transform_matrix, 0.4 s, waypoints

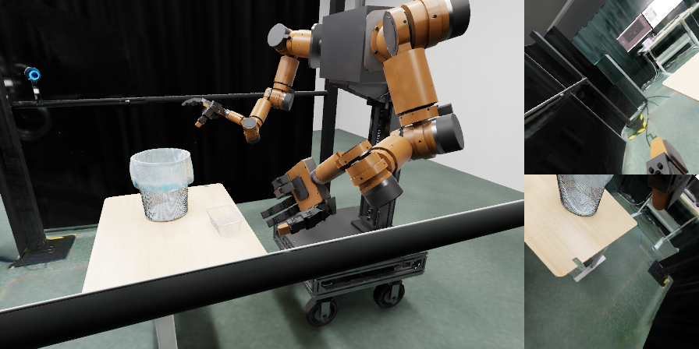R 668 -527 335, 69 13 -71, -15 99 3, 150, tips -94 -46 167, -184 -207 115, -160 -231 112, -38 -91 42, -19 -109 35. L 583 508 232, 89 29 -35, 28 -96 -7, 151, tips -94 46 167, -183 207 115, -160 232 111, -37 91 43, -18 109 35. Base. Camera 855 1256 659, -29 -89 -34, -95 30 0
right matrix: -0.706 -0.153 0.692 0.668 -0.085 0.988 0.131 -0.527 -0.704 0.034 -0.710 0.335; gripper: 0.150; thumb: -0.094 -0.046 0.167; index: -0.184 -0.207 0.115; middle: -0.160 -0.231 0.112; ring: -0.038 -0.091 0.042; little: -0.019 -0.109 0.035
left matrix: 0.355 0.283 0.891 0.583 0.036 -0.956 0.290 0.508 0.934 -0.070 -0.350 0.232; gripper: 0.151; thumb: -0.094 0.046 0.167; index: -0.183 0.207 0.115; middle: -0.160 0.232 0.111; ring: -0.037 0.091 0.043; little: -0.018 0.109 0.035
base: 0.000 0.000 0.000

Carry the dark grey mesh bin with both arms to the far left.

right matrix: -0.705 -0.153 0.692 0.668 -0.084 0.988 0.132 -0.526 -0.704 0.034 -0.710 0.335; index: -0.184 -0.206 0.116; little: -0.019 -0.109 0.034
left middle: -0.159 0.232 0.111; ring: -0.037 0.091 0.042; little: -0.019 0.109 0.035
base: 0.019 -0.005 -0.004
